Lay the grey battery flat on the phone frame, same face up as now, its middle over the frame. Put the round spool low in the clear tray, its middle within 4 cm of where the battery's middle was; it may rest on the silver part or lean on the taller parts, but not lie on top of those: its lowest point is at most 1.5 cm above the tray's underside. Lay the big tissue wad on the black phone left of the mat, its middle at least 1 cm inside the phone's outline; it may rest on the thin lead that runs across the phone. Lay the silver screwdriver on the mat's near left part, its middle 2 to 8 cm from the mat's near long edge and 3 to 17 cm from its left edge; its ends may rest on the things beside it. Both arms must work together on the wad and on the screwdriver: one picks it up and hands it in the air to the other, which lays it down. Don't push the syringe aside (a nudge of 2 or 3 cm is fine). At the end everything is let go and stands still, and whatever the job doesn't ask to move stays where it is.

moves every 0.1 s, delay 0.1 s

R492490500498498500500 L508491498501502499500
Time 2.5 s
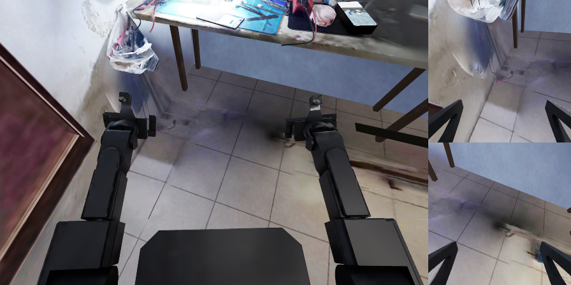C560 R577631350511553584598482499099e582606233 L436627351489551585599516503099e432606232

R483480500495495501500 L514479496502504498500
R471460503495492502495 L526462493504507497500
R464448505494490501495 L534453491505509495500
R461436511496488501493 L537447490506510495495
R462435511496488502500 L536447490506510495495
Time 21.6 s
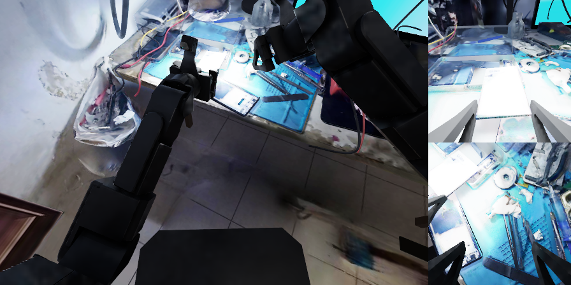C560 R534577347474585547588500548079e606568286 L498588352539523589592500460062e440606249

L515489465503509498490
L513488470503508498490
L509487476504506499490
L508487480504505498490
L507488483503504498490
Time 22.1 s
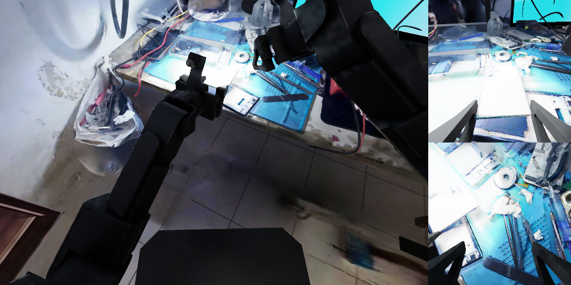C560 R534577347474585547588500548079e606568286 L504589340549523584587499450062e438608242

L506489485503504499490
L506488486503504498490
L505489487503503498490
L505489487503503499490
L505489487503503499490
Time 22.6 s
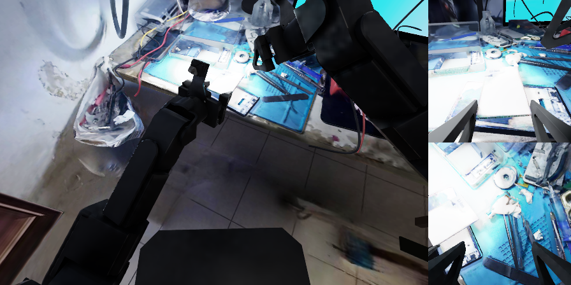C560 R534577347474585547588500548079e606568286 L506589336552523582585499447062e437608240

L504488488503503498490
L503489489503502498490
L502489492503502499490
L502488494503502499490
L501487496503501499490
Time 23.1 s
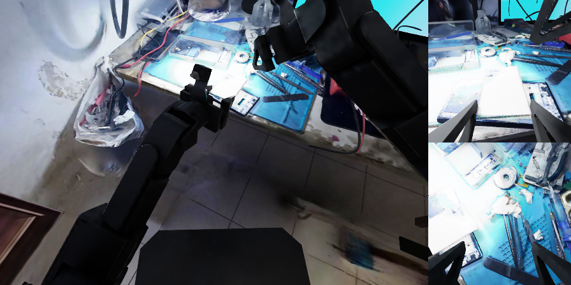C560 R534577347474585547588500548079e606568286 L507590334553523581584499445062e437609238

L502486496503501498490
L502486496504501498490
L501490497503501499490
L501495498
L500498499
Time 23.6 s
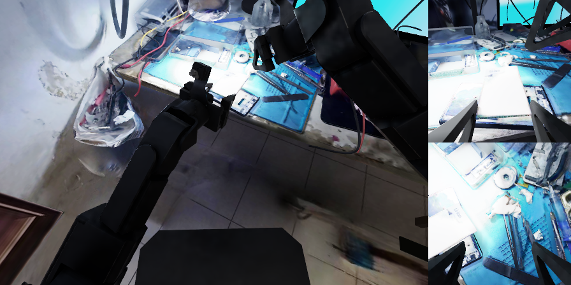C560 R534577347474585547588500548079e606568286 L508587333554521581583500445062e437609238

hold
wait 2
L499505499
L499509498
Re508485504 L498516497
Re511480506 L498522497498501501490
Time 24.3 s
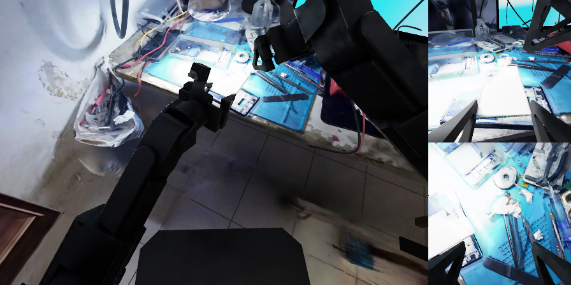C560 R532579346472585545588503548079e607567286 L508587332555518581583500444062e436608238

R506496501502500497500 L498520499
R506492504 L497517502497499501490
R500497501e507484504 L499511501
Re507484505 L500509501
R503500500 L500508501498500500517
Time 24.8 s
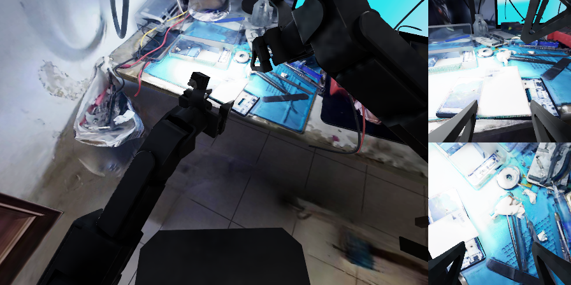C560 R534577347474584547588500548079e609563288 L507590331556519581582500443062e434609236

R500502499 L500508501498500500517
R499503499 L500507501499500500512
R499503499 L500507501
L499507501
L500505501
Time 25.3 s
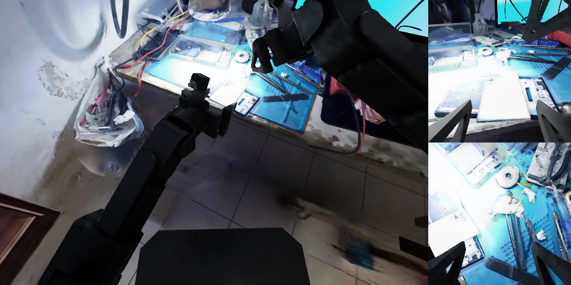C560 R533578347474585547588500548079e610562288 L507591331556520581582500443077e434609236

L500503500
R499502504
R498505507500501500500
R497511514500503500500 L500495500
R496516519500504500500e494490510 L500490500
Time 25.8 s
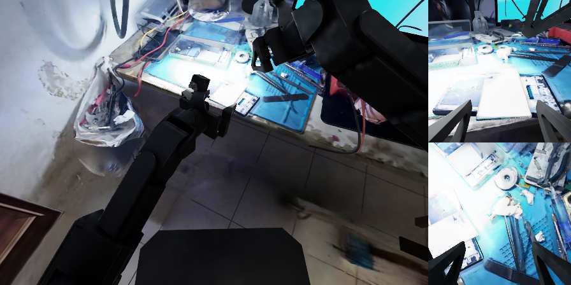C560 R534579349475584548589500546079e609561289 L507592331556521581582500443077e434608236

R493519521500505500500e491490513 L500481500503502501500
R495517520500504498500 L501474500505503502500
R497512514500503500500 L500476502505502501500
R494512511500502500500 L500477502508505502495
R495512511500503500500e492498507 L500482500509507504495
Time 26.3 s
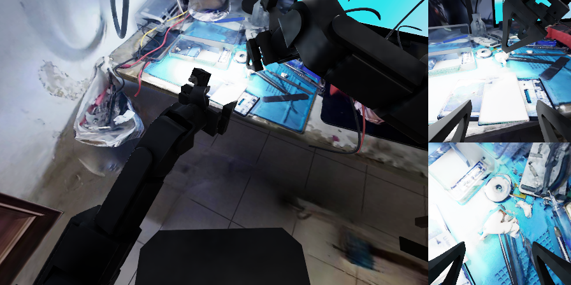C560 R532584357477583551591500541079e607558292 L508588331559521578579504439076e433607238

R494515511e491498508 L497484502509505505500
R495509508 L500485501507504503500
R496505508500502500500 L502485499507505503495
R495506506 L501485500509506504495
R494506505 L499483501509506504500
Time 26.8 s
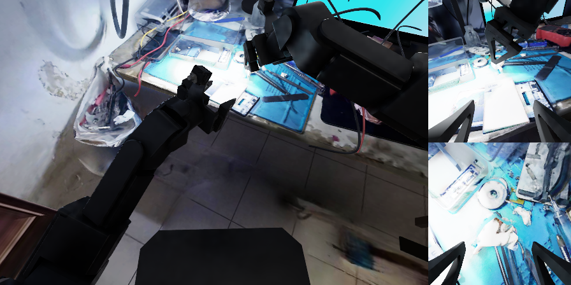C560 R531588360479583552592500539079e605558294 L508584331565517574573516433068e427604242

R495506505500501501500 L499486501508505504500
R496505504 L500487501507505504500
R495505501e497497504 L501488501507505505500
R496505501e497496504 L500489502506503503500
R499503501 L500492501503501501500
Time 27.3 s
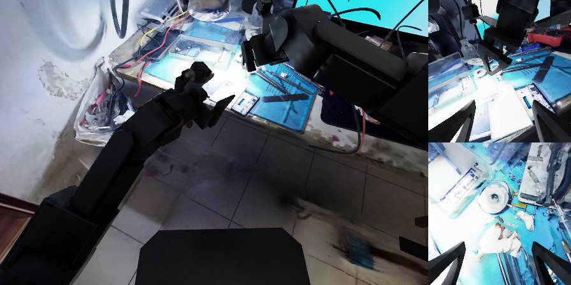C560 R530589361478582552592500539079e604558294 L507580331570514570566527430068e422601246

R499501502 L501495499
R499501502 L501496500
R501501502 L501496500
L501496500
L500496500
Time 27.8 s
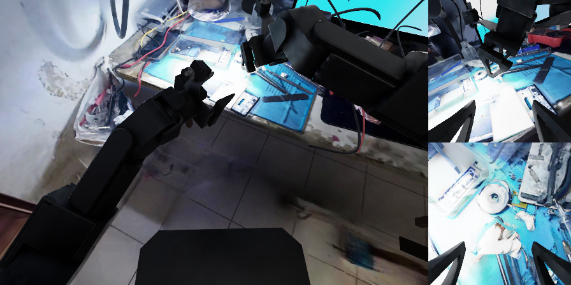C560 R530590362479583552593500538079e604557295 L508580331570514570566527429068e422601246

L500496500
L500497500
L500497500
hold
hold
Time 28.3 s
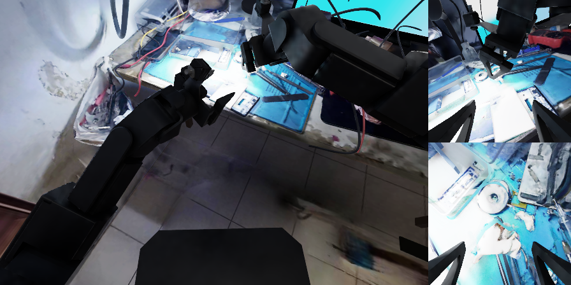C560 R530590362479583552593500538079e603557295 L508579331570513570565528430068e421600247

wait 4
R499503500
R499506500499501500500
R499511500
R499515500499502499500
R500517498
R499518497
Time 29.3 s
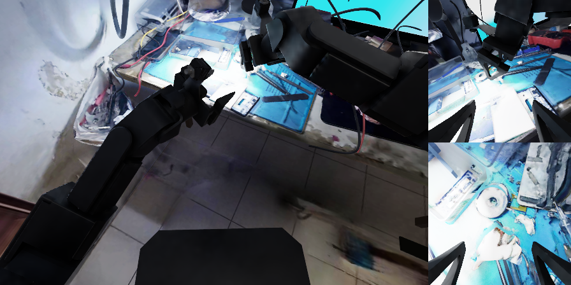C560 R529591363480582553593500536079e602558295 L508579331570513570565528430068e421600247

R500518495
R501517494
R500514494
R500511495
R500512495498500499495
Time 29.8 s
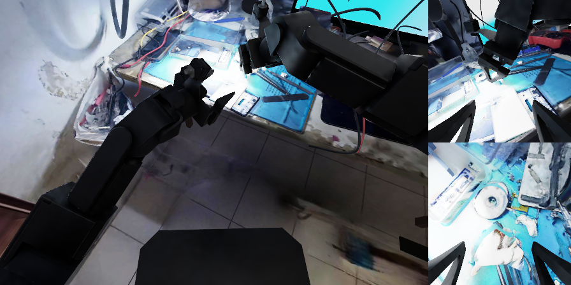C560 R530592364480582553594500535079e602559295 L507579331570513570565528430068e421600247

R500511495498500499495
R499511494498499500495
R500509496499500500495
R501505497499500500495
R501501499500500500495
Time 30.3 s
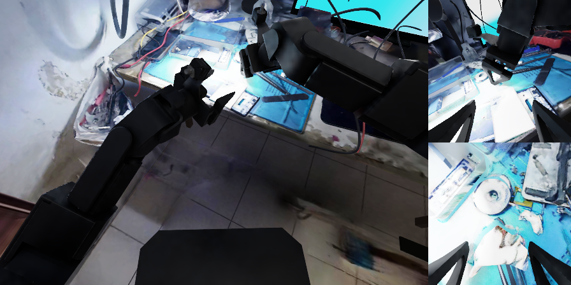C560 R529595362480583552594500535069e601560295 L507579331570513570565528430068e421600247

R501500500500500500495
R500500499500500500495
R501500500500500500495
R500500500500500500495
R501500500500500500495
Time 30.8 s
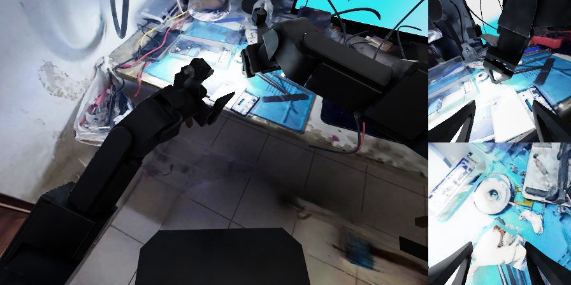C560 R529595362480583552594500535060e601560295 L507579331570513570565528430068e421600247

R500500500500500500495
R501500500500500500495
R500500500500500500495
hold
hold
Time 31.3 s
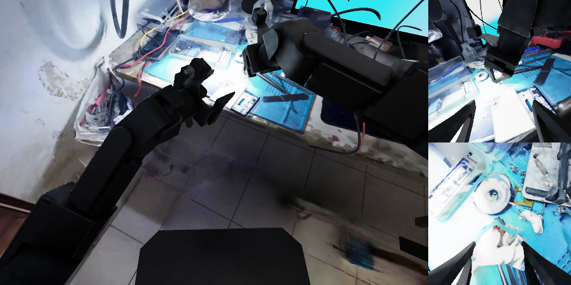C560 R529595362480583552594500535054e602560295 L507579331570513570565528430068e421600248

hold
R500498500
R500495500
R501486497501499500500 L502500500503502502500
R502476494 L504499500506505504500
R502473490504493503500 L506500501510508507495
R505471490506488505500 L507502503512510509495
R510475486506486506500 L507506505510510510495
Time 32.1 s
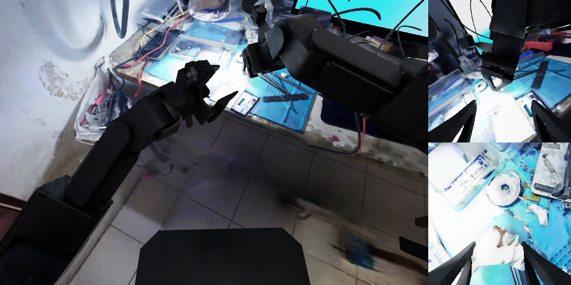C560 R529590357473582550589502545054e606558292 L511576329578508562554543428063e418596252

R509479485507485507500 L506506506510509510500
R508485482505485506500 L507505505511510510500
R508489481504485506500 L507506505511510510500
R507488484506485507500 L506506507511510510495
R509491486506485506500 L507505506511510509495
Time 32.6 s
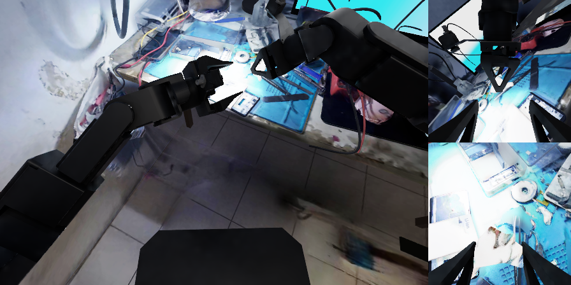C560 R531582349448572546570506571051e619555283 L515575330588510547529567432058e414588262

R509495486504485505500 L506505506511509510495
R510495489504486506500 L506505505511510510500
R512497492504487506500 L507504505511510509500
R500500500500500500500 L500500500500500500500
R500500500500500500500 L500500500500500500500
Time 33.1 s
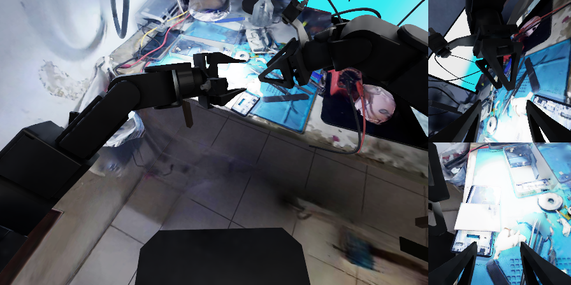C560 R534581343435566537554506584051e626553277 L519572332592513536511581442053e412581271

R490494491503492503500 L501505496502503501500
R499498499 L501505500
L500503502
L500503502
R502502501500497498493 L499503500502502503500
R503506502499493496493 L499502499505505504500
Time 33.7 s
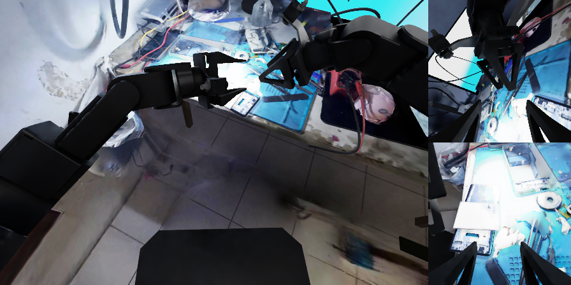C560 R531581340430564532545505589048e626552278 L519573329593513533508582444053e411579272

R508511508499491492485 L497502499510507507495
R509512513499489489489 L497503498512509508495
R507510515499488489484 L497503497512510509495
R507511515499488490490 L497503498512510509500
R505512513500492493492 L497503498512510509500
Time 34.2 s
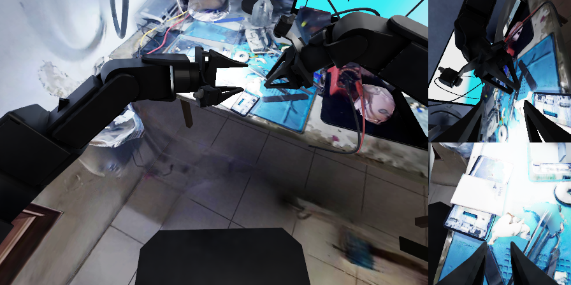C560 R535589340437576513523502597022e623549283 L518572327596520519487592464046e408572276

R503512512500497495500 L496504498512509509500
R499510507500499497500 L497504498512509508500
R497507506 L497503497512510508500
R495503505 L497502496511510509494
R496503504 L497502498512510509494
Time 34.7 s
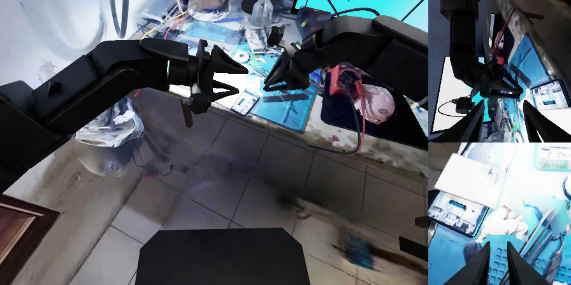C560 R535594343440579512521501598020e619549286 L517573325594533507468594489043e406562281

R493501507 L497501498510508507500
R491500509 L498503498507506505500
R490500511501501500500 L499504499504503503500
R490498513 L500503500
R491497515501502499500
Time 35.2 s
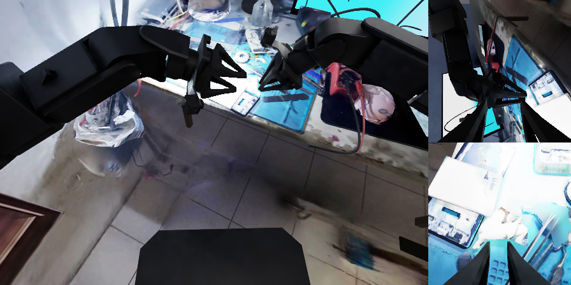C560 R532595345440579512521502598020e616550288 L516573324592539502461592503040e405557284

R490497516
R490497515501501499500
R491497515501502499500
R491497515e488502508
R491497514501502500500
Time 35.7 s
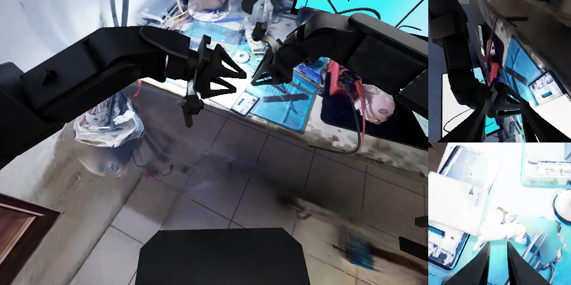C560 R528595350441580514524501597020e612551292 L516573324592539502461592503040e405557284

R490496515
R491495515501502500500
R494491512
R496485509
R497482508502502500509
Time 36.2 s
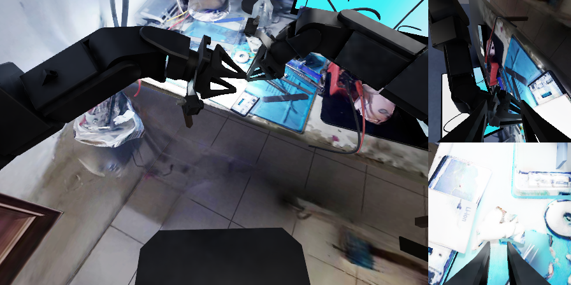C560 R525595354441580514526502597020e608552294 L516573324592540502460592503040e405557284

R496481509502503501509
R491485507502503501521
R489487507502504501517
R488487504503501501509
R488488504503501501517
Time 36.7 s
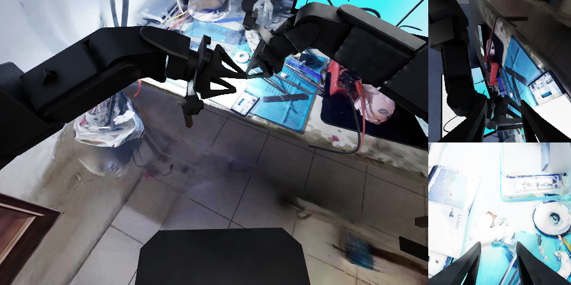C560 R523593356443580518533502594042e607551295 L516573324592540502460592503040e405557284

R490490506502503501517
R490491504502502501510
R490492503502501501510
R491492504502502501509
R493492504502501501505
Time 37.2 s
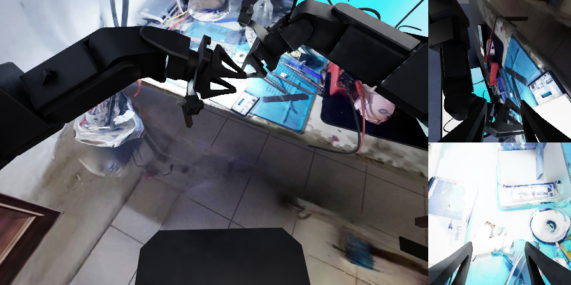C560 R521592359444580523539501592066e606552296 L516573324592540502460592503040e405557284

R493492501
R495493501
R495493501
R495493501
R495493501
R496495501
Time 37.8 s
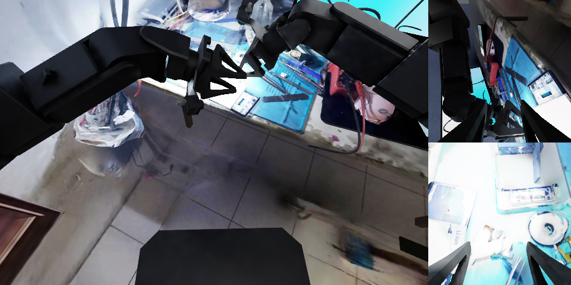C560 R520591358444579523539501592066e605552296 L516573324592540502460592503040e405557284

R498497501
R500498501
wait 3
R500501499500498500500
R500502498500497500500
R502505499500495499500
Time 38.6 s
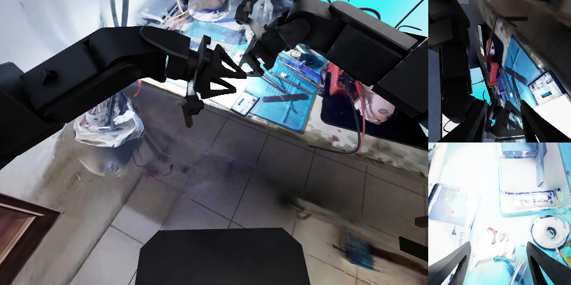C560 R519590357443579522536500593066e605552296 L516573324592540502460592503040e405557284

R502507498500493499500
R504508502499497499500
R504509502499499498500
R503509502
R502509502
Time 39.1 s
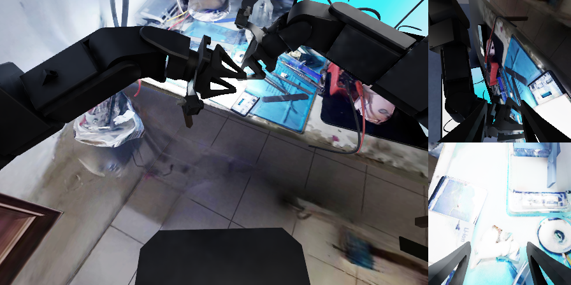C560 R519592356441579518529500596066e604552297 L516573324592540502460592503040e405557284

R502509502
R502509501
R503510501
R503510501
R503509500
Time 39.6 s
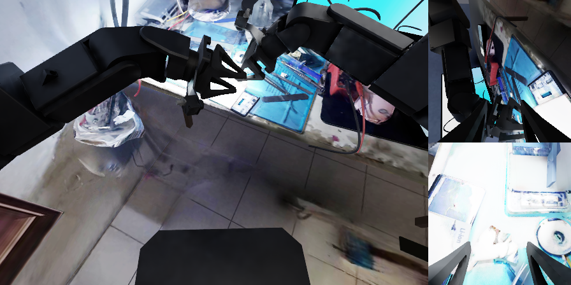C560 R519593357441579518529499596066e604552297 L516573324592540502460592503040e405557284

R502508499
R502508499
R502508499
R502508499
R501505500
R500503500
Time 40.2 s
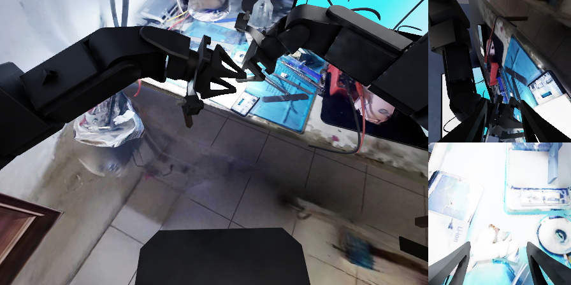C560 R520594357442580518529500596066e604552297 L516573324592540502460592503040e405557284

R500502500
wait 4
R500501500
R500502500
R500503500
R500503500
R500503499
R500504499
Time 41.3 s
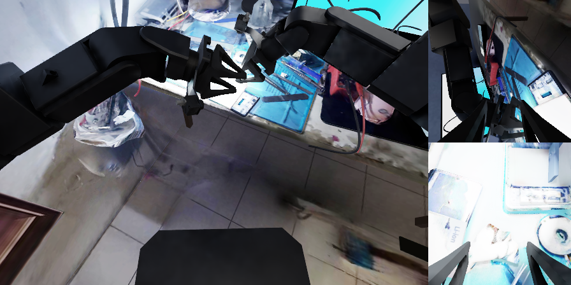C560 R520595358442580518529500596066e604552297 L516573324592540502460592503040e405557284

R500505499
R500505499
R500500500
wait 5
R500500500499500501495
R500500500499500501495
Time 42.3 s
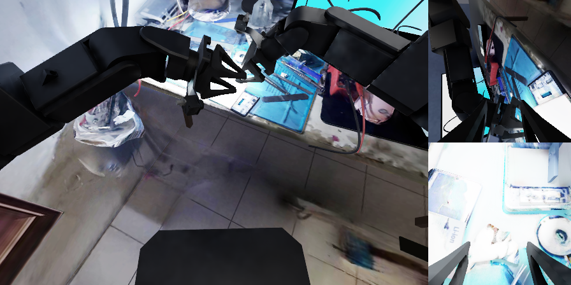C560 R520595358442579518529500596066e603552297 L516573324592540502460592503040e405557284

R500499500500500500495
R499499499500500501495
R499499499500500501495
R499499499500500501495
R499500499500500500495
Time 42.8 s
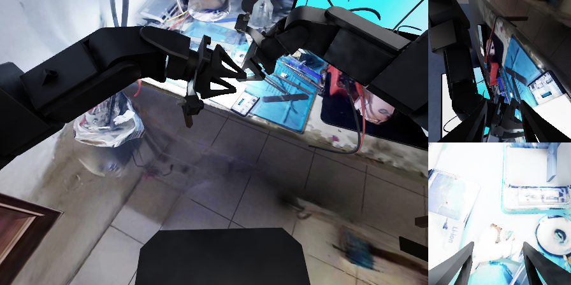C560 R520595358442579518529500596056e603552297 L516573324592540502460592503040e405557284

R500501499500500500495
hold
hold
hold
hold
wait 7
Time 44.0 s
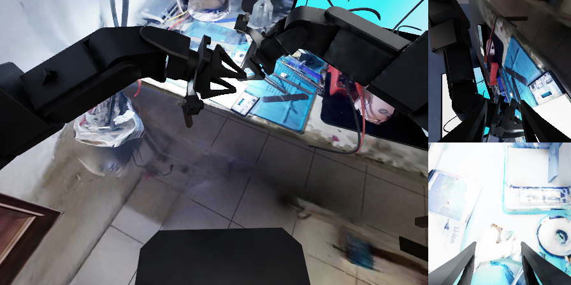C560 R520595358442580517529500596052e603552297 L516573324592540502460592503040e405557284

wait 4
R500500500
R500499500
R500497500
R500495500
R500494500
R500494502
R500494503
R500494503
R500495503
R500495503
R500495503
R500495503
R500497502
R501497502
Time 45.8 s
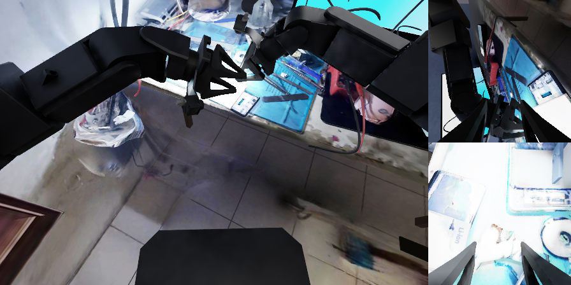C560 R519595357442580516528501596052e603552297 L516573324592540502460592503040e405557284

R501497502
R500497502
R500498502
R500498502
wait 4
R500501500
R500502500
R500504500
R500507500
R501507500
R502509500
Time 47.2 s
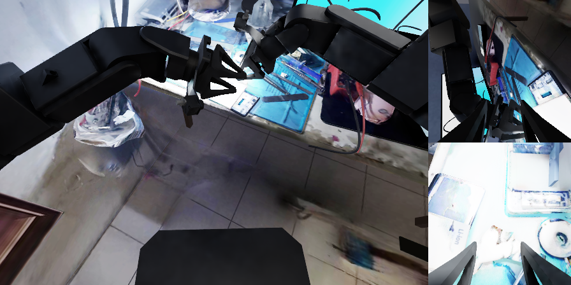C560 R519594358441579517529501596052e603551297 L516573324592540502460592503040e405557284

R502508499
R501508499
R501508499499500499495
R501508498499500499495
R500506498
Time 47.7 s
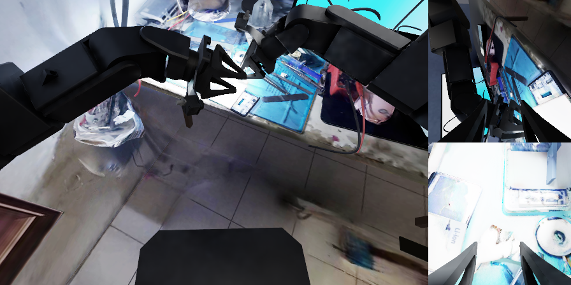C560 R520594358442579518529500596047e603551297 L516573324592540502460592503040e405557284

R500505498
R499504499
R499504499
R499503498
R499503498
R499501498
R499500498
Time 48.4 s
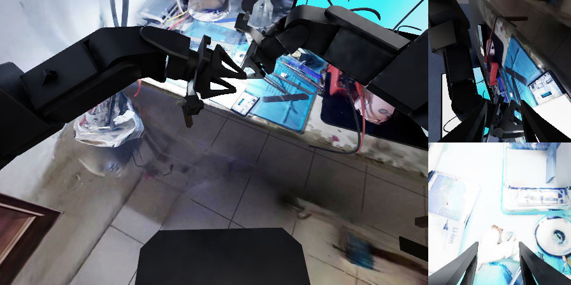C560 R520595358442579518529500596047e603552297 L516573324592540502460592503040e405557284

R499496499
R499493499
R499493500
R499491500
R499492500
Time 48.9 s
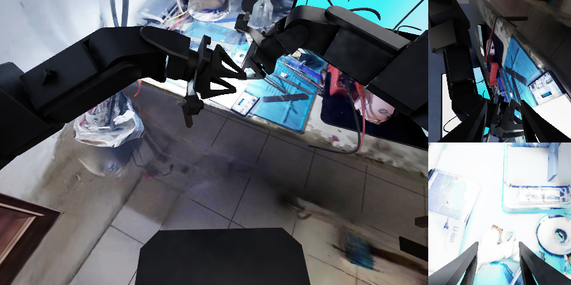C560 R520595358442580517529501596047e603552297 L516573324592540502460592503040e405557284

R498492500
R499492501
R499492501
R499493501
R499493500
R499495500
R500496501
R501497502
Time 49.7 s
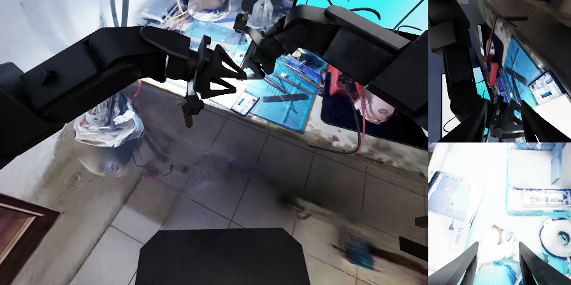C560 R519595357442580516528501596047e603552297 L516573324592540502460592503040e405557284

R501497502
R501497502
R500498501
hold
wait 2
R500500500500500500522
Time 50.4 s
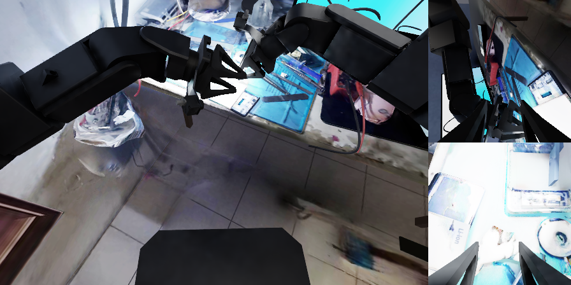C560 R519594357442580517528501596047e603551297 L516573324592540502460592503040e405557284

R500500500500500500522
R500500500500500500513
hold
hold
hold
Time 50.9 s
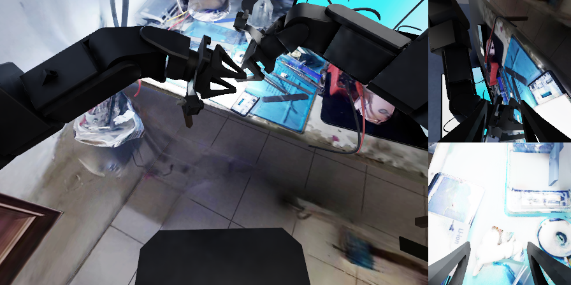C560 R519594357442580517528501596067e603551298 L516573324592540502460592503040e405557284

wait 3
R500501500500496500500
R501501500500492500500
R505504505500493499500
R503509504500493499500
R500511502499496499500
R501512502
